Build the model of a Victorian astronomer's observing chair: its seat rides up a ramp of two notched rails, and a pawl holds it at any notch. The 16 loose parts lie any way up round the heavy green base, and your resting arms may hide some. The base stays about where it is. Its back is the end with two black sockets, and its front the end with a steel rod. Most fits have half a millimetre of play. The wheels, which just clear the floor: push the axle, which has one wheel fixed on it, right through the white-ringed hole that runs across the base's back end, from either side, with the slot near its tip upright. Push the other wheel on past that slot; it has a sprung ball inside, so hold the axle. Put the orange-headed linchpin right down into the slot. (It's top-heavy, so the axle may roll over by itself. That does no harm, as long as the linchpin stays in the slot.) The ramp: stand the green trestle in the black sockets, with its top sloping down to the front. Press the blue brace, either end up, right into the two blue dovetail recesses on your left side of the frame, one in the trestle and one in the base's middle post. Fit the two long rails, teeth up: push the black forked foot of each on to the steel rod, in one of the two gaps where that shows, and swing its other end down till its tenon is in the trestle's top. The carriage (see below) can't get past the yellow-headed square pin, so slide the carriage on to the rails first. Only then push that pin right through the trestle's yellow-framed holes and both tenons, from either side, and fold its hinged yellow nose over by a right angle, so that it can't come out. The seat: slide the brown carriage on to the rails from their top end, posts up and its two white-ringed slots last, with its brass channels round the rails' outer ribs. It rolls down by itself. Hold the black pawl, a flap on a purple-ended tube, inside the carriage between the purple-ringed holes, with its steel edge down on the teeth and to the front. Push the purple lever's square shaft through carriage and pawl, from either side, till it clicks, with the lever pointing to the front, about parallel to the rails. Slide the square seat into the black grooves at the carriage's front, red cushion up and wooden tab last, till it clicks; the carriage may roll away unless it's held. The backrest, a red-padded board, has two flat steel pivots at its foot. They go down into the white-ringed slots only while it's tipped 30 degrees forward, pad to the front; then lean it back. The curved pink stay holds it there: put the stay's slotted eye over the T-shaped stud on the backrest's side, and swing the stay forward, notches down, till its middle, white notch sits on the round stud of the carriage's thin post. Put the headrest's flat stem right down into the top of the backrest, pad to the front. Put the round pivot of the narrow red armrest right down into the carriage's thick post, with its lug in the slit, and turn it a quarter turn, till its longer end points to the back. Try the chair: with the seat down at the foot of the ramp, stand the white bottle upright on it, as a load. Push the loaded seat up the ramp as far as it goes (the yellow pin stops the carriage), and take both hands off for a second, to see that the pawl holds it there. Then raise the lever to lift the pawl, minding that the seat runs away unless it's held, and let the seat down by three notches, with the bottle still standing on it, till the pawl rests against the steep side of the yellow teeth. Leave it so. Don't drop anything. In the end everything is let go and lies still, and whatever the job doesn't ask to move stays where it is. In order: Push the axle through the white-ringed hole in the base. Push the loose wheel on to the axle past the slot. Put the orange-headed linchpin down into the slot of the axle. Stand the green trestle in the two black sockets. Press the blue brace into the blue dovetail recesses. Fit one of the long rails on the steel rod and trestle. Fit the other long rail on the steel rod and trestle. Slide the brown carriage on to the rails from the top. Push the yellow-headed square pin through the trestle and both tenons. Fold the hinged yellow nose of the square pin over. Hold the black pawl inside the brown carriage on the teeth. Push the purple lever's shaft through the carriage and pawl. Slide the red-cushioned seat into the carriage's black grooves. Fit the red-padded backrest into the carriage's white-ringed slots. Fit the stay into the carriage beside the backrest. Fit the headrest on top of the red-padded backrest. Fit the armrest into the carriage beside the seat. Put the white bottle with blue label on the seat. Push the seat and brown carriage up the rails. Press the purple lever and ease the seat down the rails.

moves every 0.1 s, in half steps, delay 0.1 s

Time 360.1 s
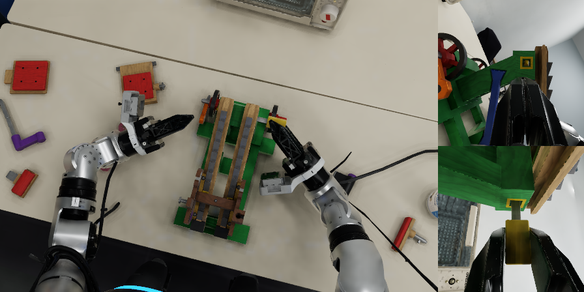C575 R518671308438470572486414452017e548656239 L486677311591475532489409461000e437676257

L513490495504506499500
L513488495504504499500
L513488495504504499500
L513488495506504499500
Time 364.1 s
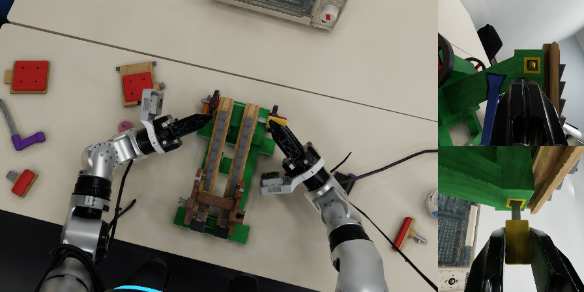C575 R518671308438470572486414452017e547656239 L495677311592477530490409460000e441677257

L509488496
L509488496
L507488496
L507488496
L507492496
L507492496
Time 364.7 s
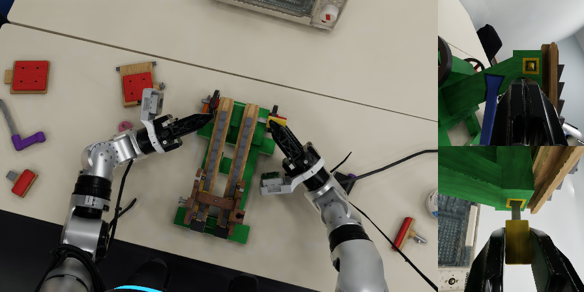C575 R518671308438470572486414452017e547656239 L495676311592476530490409460000e442677257

L507492496
L509492496
L513490493
L515490493
L515492493
L513496495
L511498495
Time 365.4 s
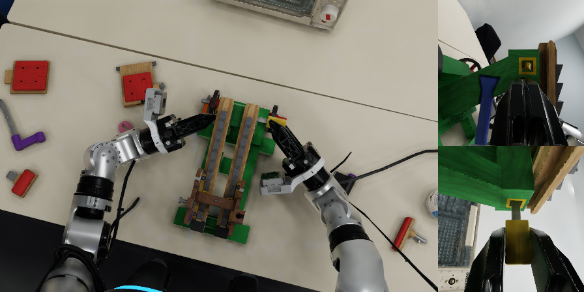C575 R518671308438470572486414452017e547656239 L497675311593476529489409459000e442677257

L511496495
L515496493
L515496493
L513496493
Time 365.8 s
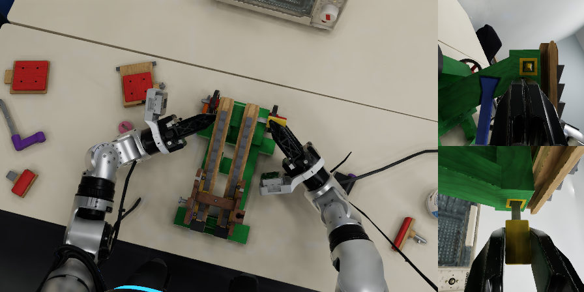C575 R518671308438470572486414452017e547656239 L497675311592476530490409459000e443677257

L513496493
L513496493
L513496493
L513496493
L513496493
L513496493
L511496493
L509496494
R496500501 L509496494
R494500501 L509496494
R490500502 L509496494
R486500503 L509496494
R484500504 L509496494
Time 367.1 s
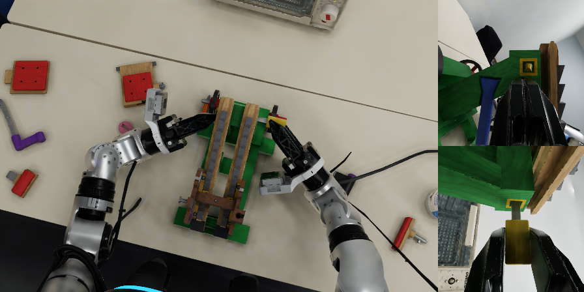C575 R518671308438470572485414451017e548657239 L497675311592476531490409459000e443677257

R482500504 L509496494
R500500500 L509496494
L509496494
L509496494
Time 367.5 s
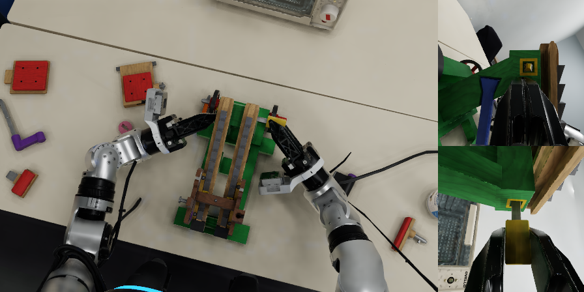C575 R518671308438470573485414451017e548657239 L497675311592476531490409459000e443677257

R496500501 L509496494
R496500501 L509496494
R496500501 L509496494
R500498500500502498490 L509496494
R503496497499504496490 L509496494
R502496498 L509496494
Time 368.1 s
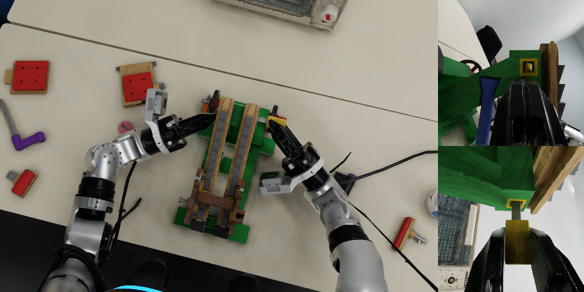C575 R518671308439471573485413453017e548656239 L497675311592476531490409459000e443677257

R502496500 L509496494
R498496498502500500490 L509496494
R492496500502498500490 L509496494
R490496500 L509496494
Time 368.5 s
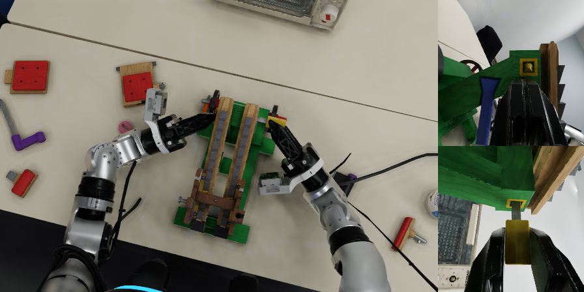C575 R518671308439472574484413453017e548656238 L497675311592476531490409459000e443677257

R485496499502496502490 L511496493
R481496498502494502490 L509496494
R484496500 L509496494
R485496499 L511496493
R485496499 L509496494
R485496499 L509496494
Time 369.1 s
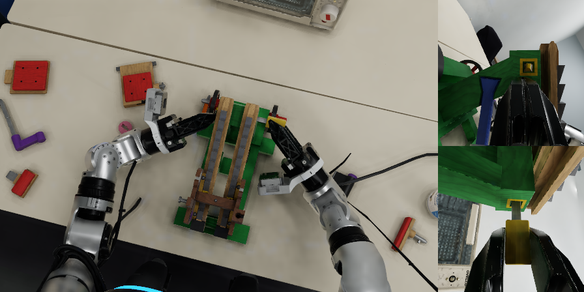C575 R518671308439471574484413453017e548656238 L497675311592476531490409459000e443677257

R485496499 L509496494
R485496499 L509496494
R485496499 L511496493
R485496499 L511496493
R489496498 L509496494
R491496498 L509496494
R491498498503494503490 L511496493
R492496500503496503490 L509496494
R492496500 L509496494
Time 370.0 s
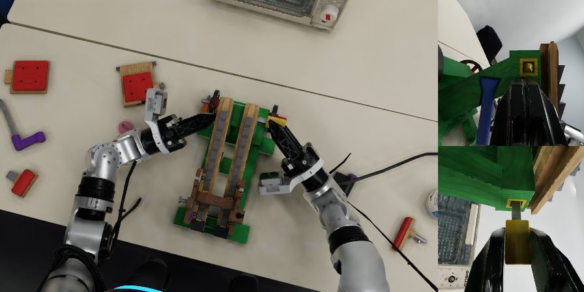C575 R518671308439470573484414452017e548656238 L497675311592476531490409459000e443677257

R489498498 L509496494
R491498498503496503490 L509496494
R491498498503496503490 L509496494
R492498500501496504490 L509496494
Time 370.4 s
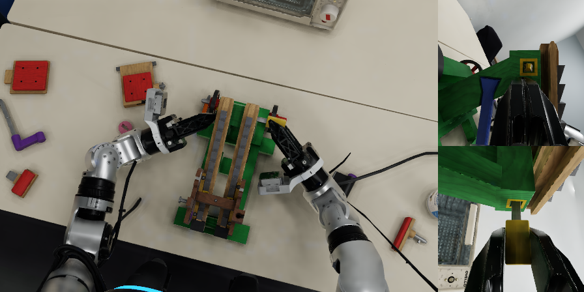C575 R518671308439469573485414451017e548657239 L497675311592476531490409459000e443677257

R492498500501496504490 L509496494
R492498500501494504490 L509496494
R492498500 L509496494
R491496498 L509496494
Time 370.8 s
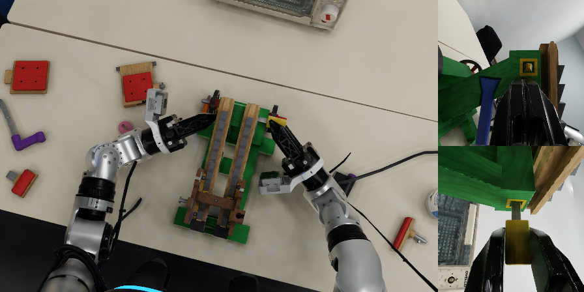C575 R519671308439468572486414451017e547657239 L497675311592476530490409459000e443677257

R489496498 L507496494
R487496499 L507496494
R487496499 L507496496
R487496499500496500490 L507496496
R487496499 L507496494
R485496497 L507496494
R487496497 L507496494
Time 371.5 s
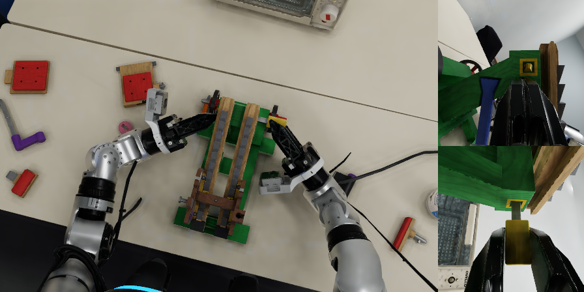C575 R518671308439469573486414451017e547657239 L497675311592476531490409459000e443677257

R487496497 L507496494
R487496499 L507496494
R487496499 L507496494
R487496499 L507496494
R487496499 L507496494
R487496499 L507496494
R487496499 L507496494
R487496499 L507496494
R496498501500500500490 L507496494
R503500503500502500490 L505496495
R502498502500502500514 L505496495
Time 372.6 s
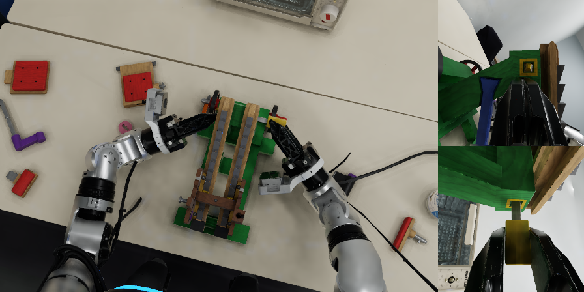C575 R518671308439469573486414451017e547657239 L497675311592476531490409459000e443677257

R500498502500502500514 L505496495
R500500500500500500510 L505496497
R509496502
R511496502
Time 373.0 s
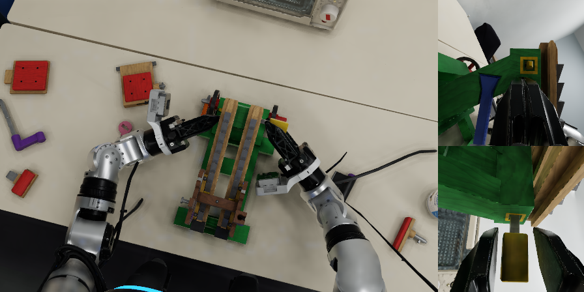C575 R516672308438470572487413452029e547657239 L498675310593476529489409459000e443677257

R511496502
R509496502
R511496502
R510494500
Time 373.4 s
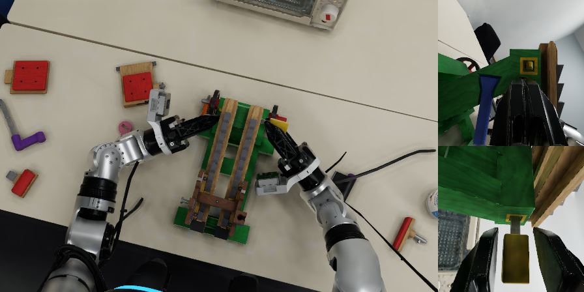C575 R516672308438470572487413452029e547657239 L498675310593476529489409459000e443677257

R524494497
R538496494
R534496494
R534500494
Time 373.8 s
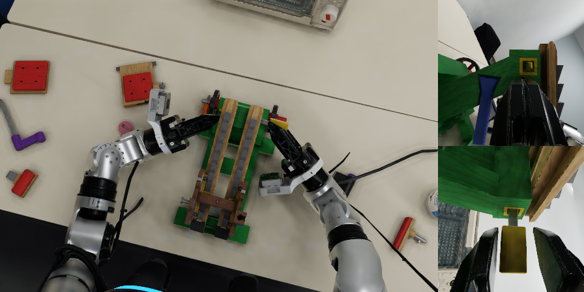C575 R519671307438469572488413452029e547657239 L498675310593476529489409459000e443677257

R533502493
R536502494
R533504493
R531504493
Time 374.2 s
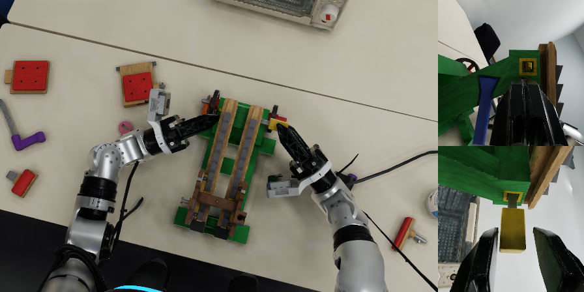C575 R522671307437469571488414451029e547657239 L498675310593476529489409459000e443677257

R531504493
R529504493
R521504493
R514506491
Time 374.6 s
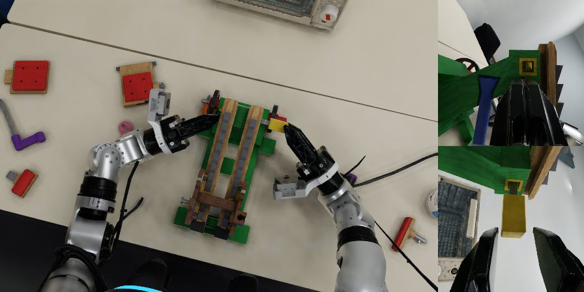C575 R525672306437469571488413451029e547657239 L498675310593476529489409459000e443677257

R515504493502504498470
R511504495502504498470
R512500497502504498483
R512500497502504498483
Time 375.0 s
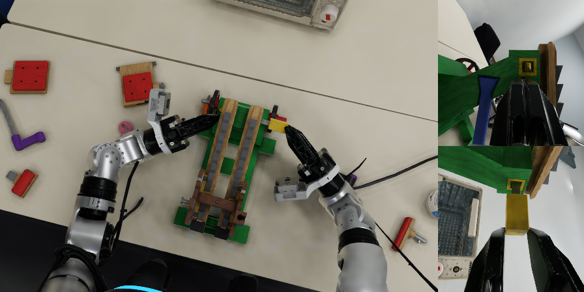C575 R525672305438469572487414451017e548657238 L498675310593476529489410459000e443677257

R512500497502504498483
R512500497
R512500497
R512500497
